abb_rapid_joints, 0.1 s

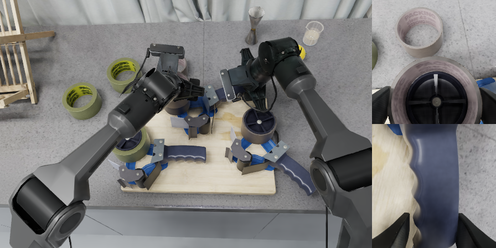R joints 18 117 -109 6 67 -88, 457 -116 59, 28 19 -94, 92 23 32, 41. L joints -37 107 -98 23 56 -36, 431 67 117, 61 -3 -79, -13 -99 -7, 82. Camera -3 -19 722, 47 7 -88, 3 -100 -7
T_ROB_R: MoveAbsJ [18.1,117.4,-109.3,6.4,66.7,-88.4], vmax, fine, tool0;
T_ROB_R: g_MoveTo 41.3;
T_ROB_L: MoveAbsJ [-36.7,106.7,-97.8,23.1,56.1,-35.9], vmax, fine, tool0;
T_ROB_L: g_MoveTo 82.1;

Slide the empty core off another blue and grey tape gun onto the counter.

T_ROB_R: g_MoveTo 24.8;
T_ROB_L: MoveAbsJ [-34.9,108.6,-109.7,20.2,64.0,-29.9], vmax, fine, tool0;
T_ROB_L: g_MoveTo 71.0;
